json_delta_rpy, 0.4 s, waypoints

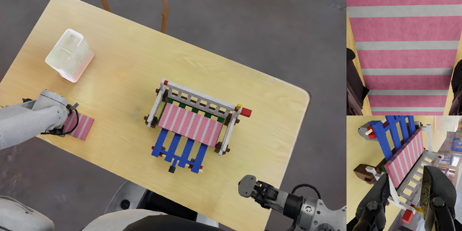R 249 -148 226, 0 87 -50, 17 49 85, 35. L 226 507 6, -1 26 -97, 100 4 0, 98. Camera 204 42 920, 22 9 -97, 39 -92 0

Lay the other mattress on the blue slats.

{"right": {"position": {"x": -0.8, "y": 0.3, "z": -0.5}, "rotation": {"roll": 0.0, "pitch": 0.0, "yaw": -0.1}, "grip": 0.30}, "left": {"position": {"x": 0.5, "y": -1.3, "z": 10.4}, "rotation": {"roll": -0.4, "pitch": -0.2, "yaw": -0.1}, "grip": 0.48}}
